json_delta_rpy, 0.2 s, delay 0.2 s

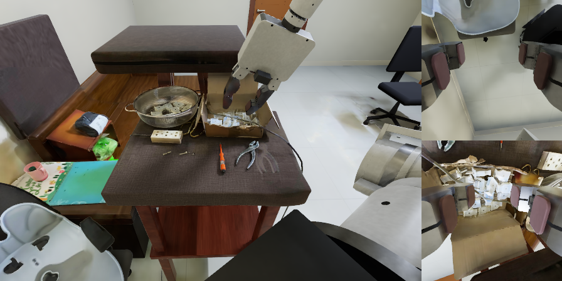R 491 -451 119, 40 13 -91, 52 78 34, 73. L 443 441 -26, -6 -1 -100, -65 -76 5, 102. Base. Head -35 40. Camera 48 -35 475, 63 -43 -65, -57 -82 0

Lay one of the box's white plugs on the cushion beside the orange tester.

{"right": {"grip": 0.73}}
